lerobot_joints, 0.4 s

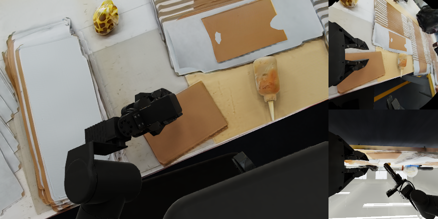R joints 46 -39 52 -109 71 44 -48, 130 -123 86, 95 29 -13, 12 4 99, 25. L joints 12 19 -31 -126 -46 36 -62, 309 0 65, 26 -59 -77, -97 -17 -20, 38. Camera 158 56 857, 17 -5 -98, -26 -97 0
{"right_j1.pos": 45.6, "right_j2.pos": -39.2, "right_j3.pos": 52.2, "right_j4.pos": -108.6, "right_j5.pos": 70.6, "right_j6.pos": 43.7, "right_j7.pos": -48.4, "right_grip.pos": 23, "left_j1.pos": 12.3, "left_j2.pos": 19.3, "left_j3.pos": -30.6, "left_j4.pos": -126.5, "left_j5.pos": -45.8, "left_j6.pos": 36.0, "left_j7.pos": -62.5, "left_grip.pos": 35}

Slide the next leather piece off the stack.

{"right_j1.pos": 40.3, "right_j2.pos": -29.8, "right_j3.pos": 54.0, "right_j4.pos": -92.8, "right_j5.pos": 69.8, "right_j6.pos": 39.8, "right_j7.pos": -57.9, "right_grip.pos": 23, "left_j1.pos": 9.1, "left_j2.pos": 15.7, "left_j3.pos": -29.1, "left_j4.pos": -121.9, "left_j5.pos": -42.5, "left_j6.pos": 40.7, "left_j7.pos": -65.6, "left_grip.pos": 42}
